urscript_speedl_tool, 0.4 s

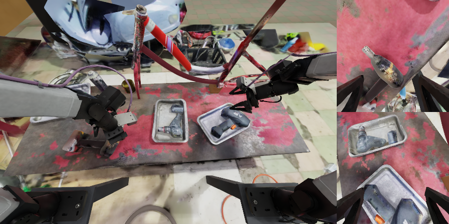R 311 430 279, -67 73 12, 27 9 96, 89. L -226 484 141, -4 100 0, 54 2 -84, 79. Camera 641, 1 90 44, 100 -1 0

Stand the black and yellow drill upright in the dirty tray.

speedl(in_tool([0.000, 0.001, -0.001, 0.00, 0.01, -0.01]), a=5) # right
rq_move(0) # right
speedl(in_tool([-0.264, -0.029, -0.007, -0.04, -0.07, 0.72]), a=5) # left
rq_move(32) # left
